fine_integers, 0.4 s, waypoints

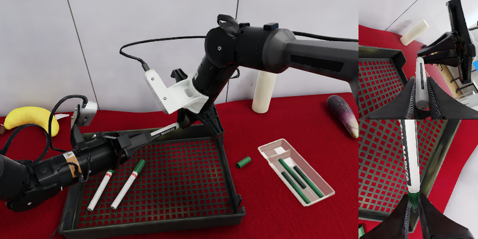R 419 -27 154, 24 31 -92, 83 44 36, 10. L 367 60 162, 54 -82 -18, -43 -45 79, 13. Camera -16 6 570, 73 -4 -69, -8 -100 -3
41873,-2701,15433,15253,26194,6109,975,36736,6003,16245,18346,-626,8797,1281

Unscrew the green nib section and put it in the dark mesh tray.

42595,-3759,15233,15208,26294,6019,0,36542,5841,16616,17910,1278,7344,0
